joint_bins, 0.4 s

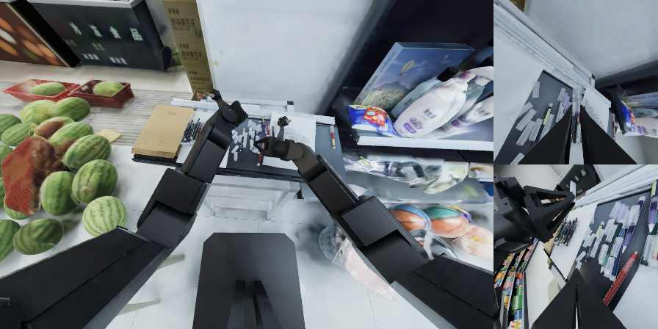R joints -15 17 33 -92 -67 -5 38, 557 -11 79, 50 77 -41, 37 -61 -70, 0. L joints 25 -2 -24 86 54 36 -33, 680 47 112, 79 -37 -50, 11 -72 69, 11. Torso joints 27. Base. Camera 219 26 531, 48 0 -88, 1 -100 1

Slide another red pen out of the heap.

128 128 129 118 145 103 130 54 128 128 128 128 128 128 128 17 128 128 128 128
